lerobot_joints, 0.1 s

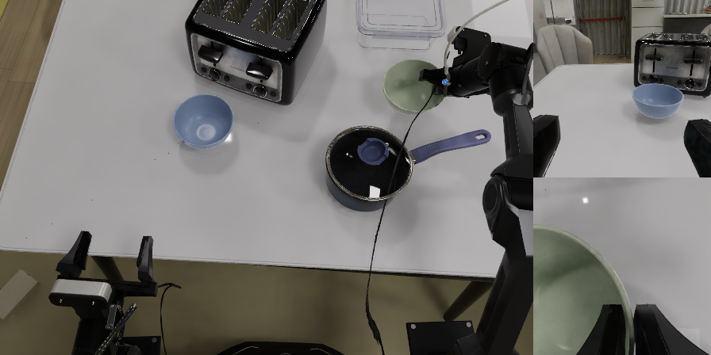R joints -10 133 -119 10 59 -1, 555 -319 95, 39 11 -92, -10 -98 -16, 4. L joints -6 0 3 -1 6 3, 183 291 184, 100 -4 -7, -4 -100 -4, 82. Camera -13 32 903, 40 2 -91, 2 -100 -1
{"right_j1.pos": -9.8, "right_j2.pos": 132.5, "right_j3.pos": -119.1, "right_j4.pos": 9.8, "right_j5.pos": 59.2, "right_j6.pos": -1.2, "right_grip.pos": 5, "left_j1.pos": -6.0, "left_j2.pos": -0.1, "left_j3.pos": 2.9, "left_j4.pos": -1.4, "left_j5.pos": 5.9, "left_j6.pos": 2.9, "left_grip.pos": 100}

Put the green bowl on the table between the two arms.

{"right_j1.pos": -8.8, "right_j2.pos": 131.0, "right_j3.pos": -118.0, "right_j4.pos": 9.2, "right_j5.pos": 59.4, "right_j6.pos": 0.4, "right_grip.pos": 0, "left_j1.pos": -6.1, "left_j2.pos": 3.5, "left_j3.pos": 0.2, "left_j4.pos": -2.0, "left_j5.pos": 7.0, "left_j6.pos": 2.7, "left_grip.pos": 100}
